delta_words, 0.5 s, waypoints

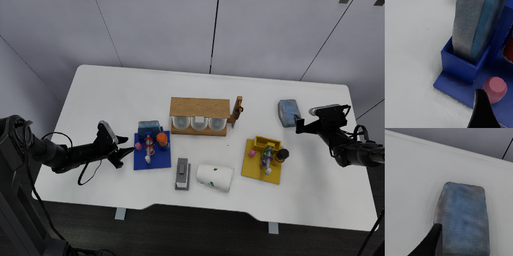R 415 729 391, -4 56 83, 98 -12 13, 100. L -224 775 297, 63 64 44, 58 -1 -82, 35. Camera 858, 0 91 42, 100 0 0

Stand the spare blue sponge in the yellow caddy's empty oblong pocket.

R left 18 down 91 near 12 tipaway 2 ccw 4 tipleft 8 L right 0 open 1
